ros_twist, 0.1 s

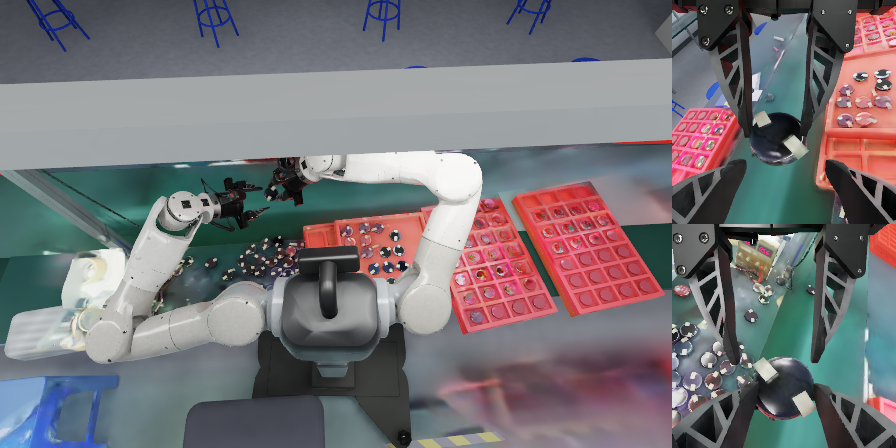R 376 151 381, 7 68 -73, 89 29 35, 39. L 358 192 375, 44 -69 -57, -89 -29 -34, 57. Camera -195 0 1253, 46 -3 -89, -6 -100 0

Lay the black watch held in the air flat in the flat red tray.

right_twist: {linear: {x: 0.106, y: -0.206, z: -0.029}, angular: {x: 0.24, y: 0.05, z: -0.05}}
right_gripper: {position: 0.000}
left_twist: {linear: {x: 0.000, y: 0.000, z: 0.000}, angular: {x: 0.00, y: 0.00, z: 0.00}}
left_gripper: {position: 0.058}
